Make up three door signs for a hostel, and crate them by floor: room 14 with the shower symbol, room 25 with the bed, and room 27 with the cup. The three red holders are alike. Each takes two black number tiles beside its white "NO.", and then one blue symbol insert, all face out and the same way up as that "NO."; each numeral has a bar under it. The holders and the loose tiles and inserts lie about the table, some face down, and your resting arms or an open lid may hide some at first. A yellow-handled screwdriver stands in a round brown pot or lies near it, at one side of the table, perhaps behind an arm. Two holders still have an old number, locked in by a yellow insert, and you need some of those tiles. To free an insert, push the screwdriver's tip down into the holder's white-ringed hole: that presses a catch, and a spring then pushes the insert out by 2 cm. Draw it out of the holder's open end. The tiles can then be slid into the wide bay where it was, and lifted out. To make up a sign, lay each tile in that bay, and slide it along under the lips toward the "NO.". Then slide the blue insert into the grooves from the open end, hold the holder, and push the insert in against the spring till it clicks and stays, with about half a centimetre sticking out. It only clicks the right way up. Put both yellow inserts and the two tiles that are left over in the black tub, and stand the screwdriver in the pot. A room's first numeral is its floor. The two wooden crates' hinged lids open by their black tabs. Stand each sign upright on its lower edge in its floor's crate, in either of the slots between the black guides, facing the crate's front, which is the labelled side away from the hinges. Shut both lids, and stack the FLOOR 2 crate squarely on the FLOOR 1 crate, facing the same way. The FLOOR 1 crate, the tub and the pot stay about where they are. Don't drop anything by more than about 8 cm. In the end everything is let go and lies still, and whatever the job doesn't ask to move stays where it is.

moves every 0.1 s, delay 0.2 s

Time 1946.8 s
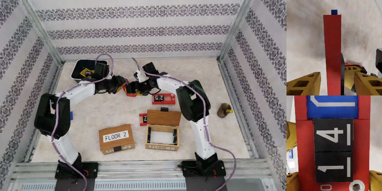C556 R476702386422562502558573536070 L467694395554570548566430528036

R499495501 L500504500
R499495501 L494501494497500502500
R499495501 L487498488496500502500
R499495501 L480489482496500502500
R499496501 L477483479496499502500
R499496501 L477483479496499502500
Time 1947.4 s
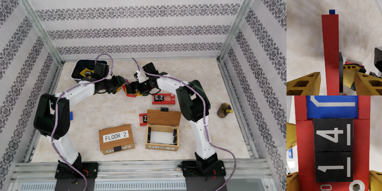C556 R476703386422562502559573535070 L466692393554570547567431527036

R499496501 L483493481495499502500
R499496501 L486500485495498502508
R499496501 L487503489496497502508
R499496501 L487502492497497502500
